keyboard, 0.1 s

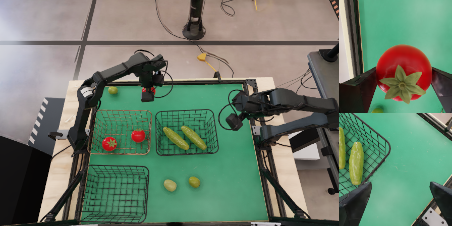R 279 810 383, -30 89 34, 73 -1 68, 79. L -116 921 562, 2 100 3, 7 3 -100, 64. Camera 1033, -1 90 43, 100 1 0

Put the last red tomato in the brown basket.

L> d1 w2 x16
